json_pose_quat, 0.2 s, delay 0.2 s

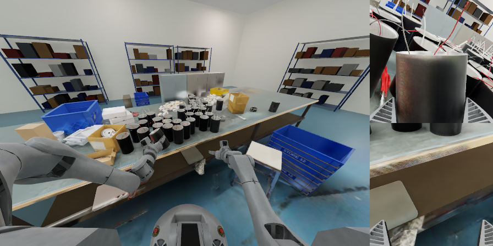R 512 -243 -3, 77 -3 -64, -3 -100 1, 118. L 516 229 126, 96 2 -26, 15 -87 47, 87. Base. Camera -114 23 640, 87 0 -50, 0 -100 0
{"right": {"position": [0.512, -0.243, -0.003], "rotation": [0.013, 0.905, -0.011, 0.426], "gripper": 0.118}, "left": {"position": [0.516, 0.229, 0.126], "rotation": [0.148, 0.767, 0.210, 0.588], "gripper": 0.087}, "base": [0.000, 0.000, 0.000]}

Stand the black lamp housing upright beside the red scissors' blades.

{"left": {"position": [0.523, 0.220, 0.121], "rotation": [0.145, 0.756, 0.087, 0.632], "gripper": 0.046}}
